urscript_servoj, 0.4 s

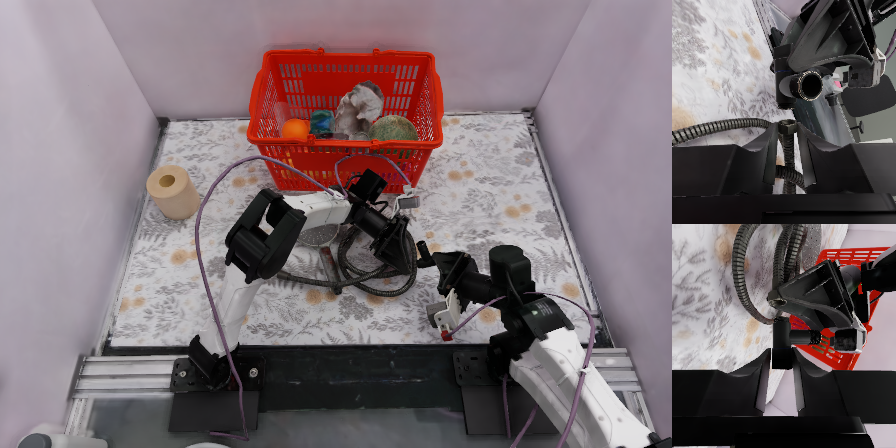R joints 18 26 15 -27 -31 -109, 203 -180 122, 50 69 -52, 33 40 85, 26. L joints -43 131 90 -21 80 13, 213 -115 90, -61 -78 -16, -60 32 73, 23. Camera -185 28 947, 51 1 -86, -1 -100 -3
servoj([0.3085, 0.4458, 0.2647, -0.4630, -0.5420, -1.8985]) # right
rq_move(181) # right
servoj([-0.7453, 2.2920, 1.5654, -0.3642, 1.3997, 0.2305]) # left
rq_move(188) # left

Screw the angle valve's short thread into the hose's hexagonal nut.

servoj([0.3068, 0.4478, 0.2657, -0.4743, -0.5451, -1.9013]) # right
rq_move(255) # right
servoj([-0.7463, 2.2930, 1.5626, -0.3748, 1.3904, 0.2322]) # left
rq_move(255) # left
